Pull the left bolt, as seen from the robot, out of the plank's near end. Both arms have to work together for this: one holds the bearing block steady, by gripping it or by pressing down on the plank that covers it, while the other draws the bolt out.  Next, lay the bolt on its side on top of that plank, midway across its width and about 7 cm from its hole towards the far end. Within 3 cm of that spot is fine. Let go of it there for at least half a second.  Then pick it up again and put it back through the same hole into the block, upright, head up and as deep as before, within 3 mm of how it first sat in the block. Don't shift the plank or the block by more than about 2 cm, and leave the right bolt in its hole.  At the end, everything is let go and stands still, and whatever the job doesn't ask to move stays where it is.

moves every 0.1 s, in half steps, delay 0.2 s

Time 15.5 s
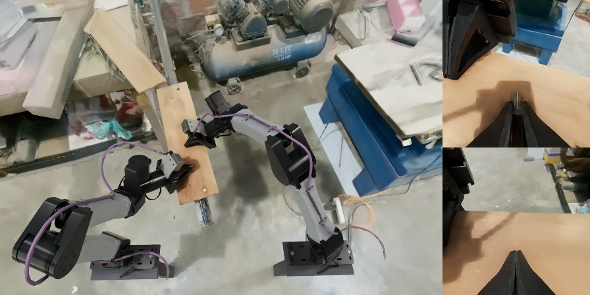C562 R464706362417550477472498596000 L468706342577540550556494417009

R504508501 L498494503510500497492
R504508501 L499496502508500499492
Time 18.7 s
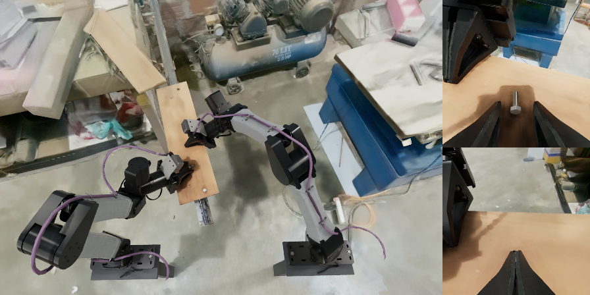C562 R464706362417550477472498596000 L468706342578537551556496417032

R502506501
R502504501
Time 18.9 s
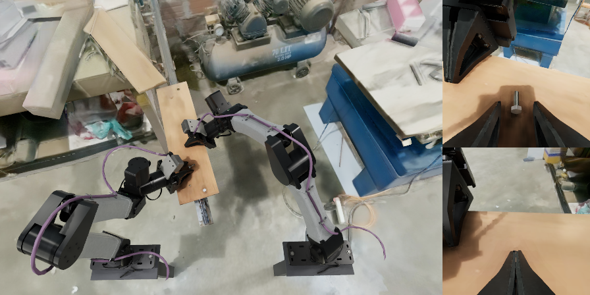C562 R464706362417550477472498596000 L468706342578537551556496417032

R502504501
R502506501
R502504501
R502506501
R502506501
R502506501
R502504501 L502498501501502498487
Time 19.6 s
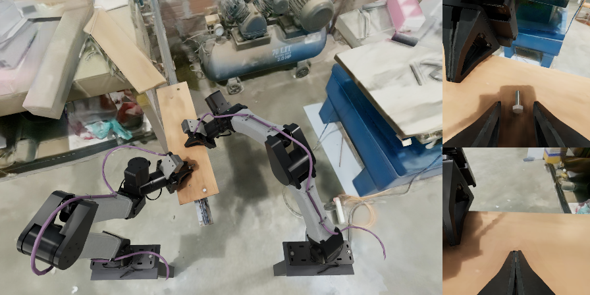C562 R464706362417550477472498596000 L468706342578537551556496417032

R502504501 L503500502501502498487
R502506501 L503500502501502498474
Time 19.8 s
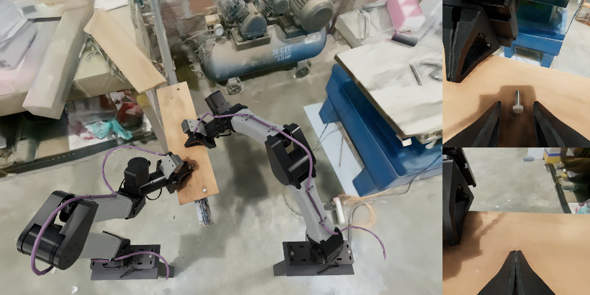C562 R464706362417550477472498596000 L468706342578537551556496418030

R502504501 L504500501501502498480
R502506501 L506500499501502498492
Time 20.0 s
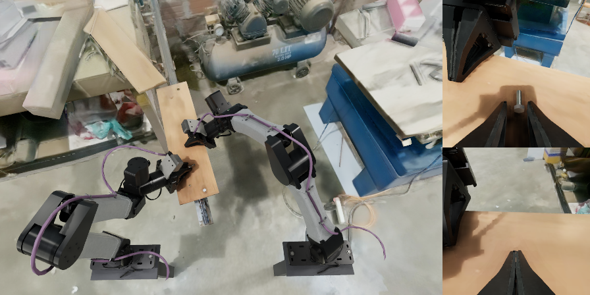C562 R464706362417550477472498596000 L467706342577537552557496418015

R502506501 L506500499501502498493
R502504501 L506500499501502498493
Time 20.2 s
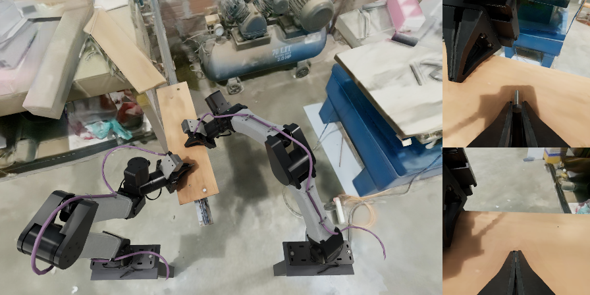C562 R464706362417550477472498596000 L467706342577536552557497418009

R502506501 L504500501
R502506501 L504500501
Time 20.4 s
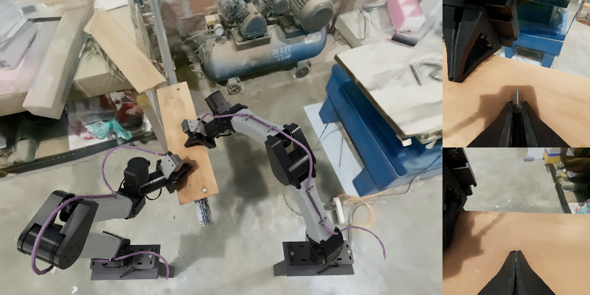C562 R464706362417550477472498596000 L467706342577536552557497418009

R502506501 L506500499
R502506501 L506500499
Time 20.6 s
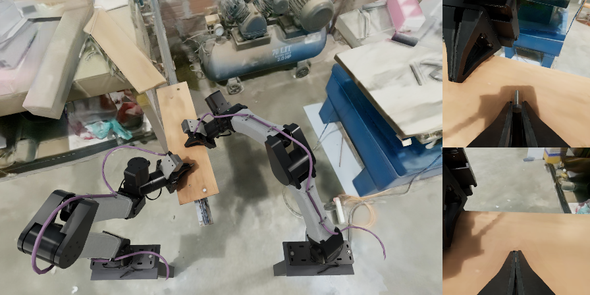C562 R464706362417550477472498596000 L467706342577536552557497418009

R502504501 L506500499
R502504501 L506500499
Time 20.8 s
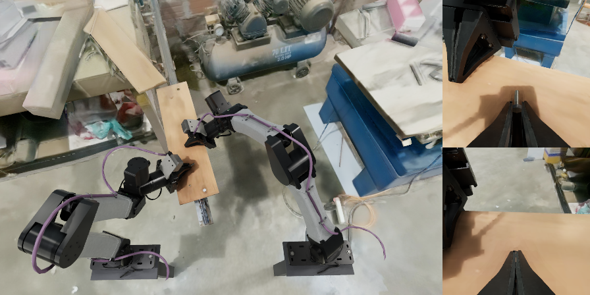C562 R464706362417550477472498596000 L467706343577536552557497418009

R502506501 L506500499
R502506501 L504500498
R502506501
R502506501
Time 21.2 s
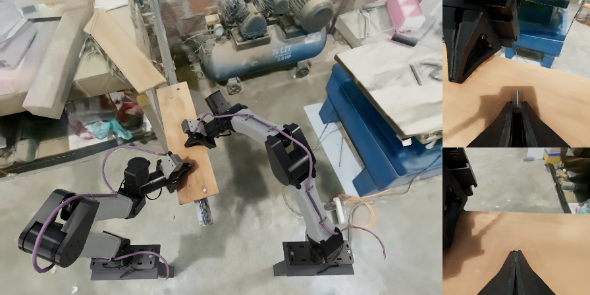C562 R464706362417550477472498596000 L468706343577536552557497418009

R502506501
R502504501 L502480494493502510493
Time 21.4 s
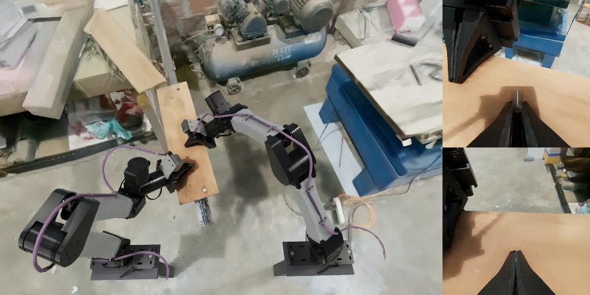C562 R464706362417550477472498596000 L468706343577536552557497418009

R502506501 L503462490485502521493
R502504501 L502454484477502533493
R502506501 L502468480470502542493
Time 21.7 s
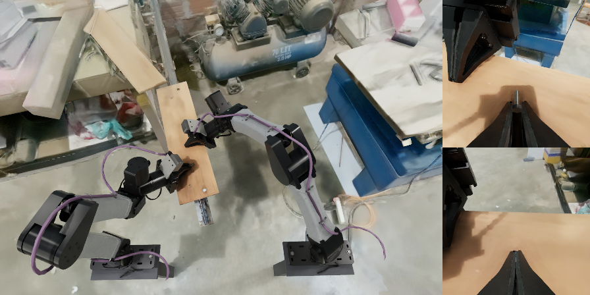C562 R464706362417550477472498596000 L467705342577537552557497418009

R502506501 L494508464457500553493
R502506501 L486532451450498560493
